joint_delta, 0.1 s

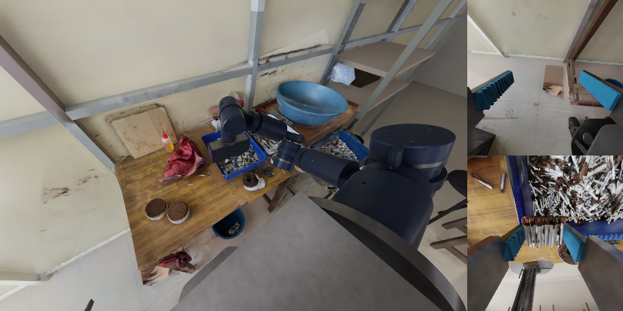R joints 152 -79 37 91 59 -118 -104, 476 -300 96, 1 0 -100, -23 -97 0, 46. L joints -49 -92 104 -120 24 36 -19, 414 424 -108, 72 -1 -69, 0 -100 1, 92. Torso joints 557. Base. Head -38 50. Camera 139 -50 656, 51 -41 -76, -62 -78 1

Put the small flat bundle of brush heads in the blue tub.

R494513500494495512482490 B500500500
